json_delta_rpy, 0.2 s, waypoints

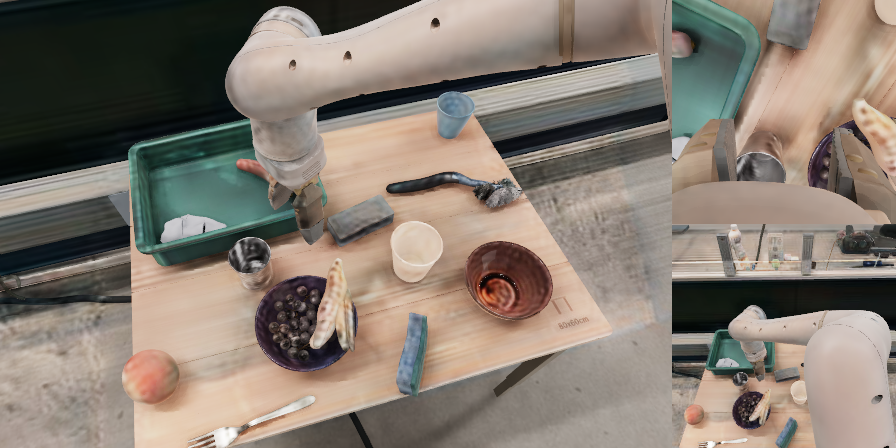R 595 96 140, 0 1 -100, -90 -43 0, 82. Camera 188 164 736, 53 -18 -83, -32 -95 0

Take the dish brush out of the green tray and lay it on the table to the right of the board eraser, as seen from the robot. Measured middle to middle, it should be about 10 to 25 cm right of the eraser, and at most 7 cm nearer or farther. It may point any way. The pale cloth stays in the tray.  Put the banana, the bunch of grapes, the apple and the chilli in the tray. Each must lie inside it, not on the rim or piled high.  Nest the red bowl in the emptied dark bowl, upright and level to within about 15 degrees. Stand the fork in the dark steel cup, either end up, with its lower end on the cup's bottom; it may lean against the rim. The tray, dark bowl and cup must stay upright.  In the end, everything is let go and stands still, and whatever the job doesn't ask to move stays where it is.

{"arm": {"position": {"x": -33.1, "y": -6.8, "z": 5.5}, "rotation": {"roll": -0.1, "pitch": -0.4, "yaw": 9.5}, "grip": 0.54}}
